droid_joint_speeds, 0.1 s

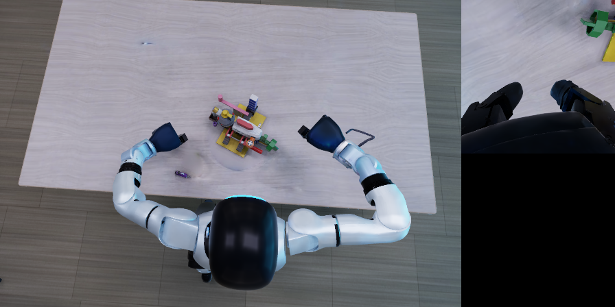R joints -67 -102 74 -11 -30 -22 -26, 278 -224 187, 22 -11 -97, 43 90 -1, 32, tips -18 69 128, -17 109 126, -51 51 54. L joints -34 64 -38 34 75 -33 47, 295 247 45, 33 11 -94, 32 -95 0, 39, tips 4 58 128, 5 105 133, 43 43 56. Camera 31 27 996, 23 1 -97, 3 -100 0

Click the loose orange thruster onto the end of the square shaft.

[0.00, 0.01, 0.00, -0.01, 0.00, 0.02, 0.01, 0.60, 0.000, 0.000, 0.000, 0.000, 0.000, 0.000, 0.000, 0.000, 0.000, 0.00, 0.01, 0.00, -0.01, -0.01, 0.00, 0.00, 0.51, 0.000, 0.000, 0.000, 0.000, 0.000, 0.000, 0.000, 0.000, 0.000]
